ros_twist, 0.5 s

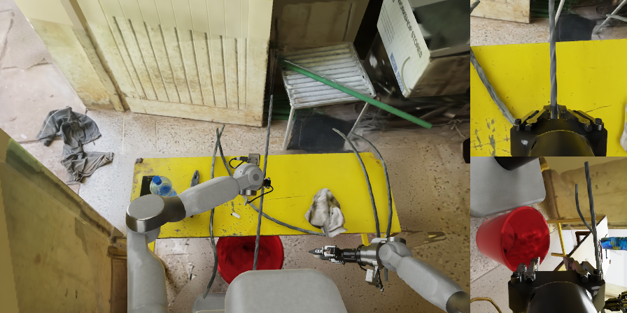R 309 -258 595, 19 76 -62, 20 59 78, 43. L 585 -83 624, 31 -24 -92, -16 -97 19, 12. Camera 40 20 1912, 47 0 -88, -3 -100 -2

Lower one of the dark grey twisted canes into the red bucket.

right_twist: {linear: {x: 0.000, y: 0.000, z: 0.000}, angular: {x: 0.00, y: 0.00, z: 0.00}}
right_gripper: {position: 0.044}
left_twist: {linear: {x: -0.033, y: 0.002, z: 0.047}, angular: {x: -0.06, y: -0.33, z: -0.01}}
left_gripper: {position: 0.000}
